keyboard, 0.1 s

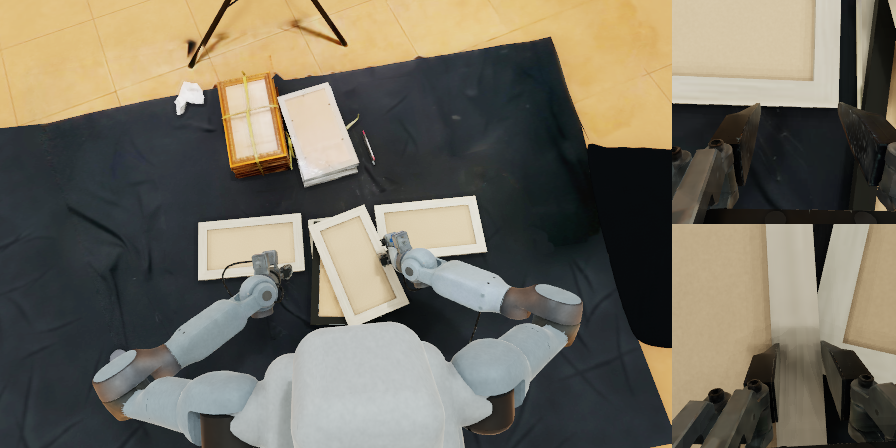R 139 1420 348, -24 91 33, 92 11 37, 28. L -202 1356 287, 5 91 42, 99 -11 12, 51. Camera 1495, -2 95 31, 100 2 0

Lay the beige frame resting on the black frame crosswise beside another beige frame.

R> d20 q6 x28
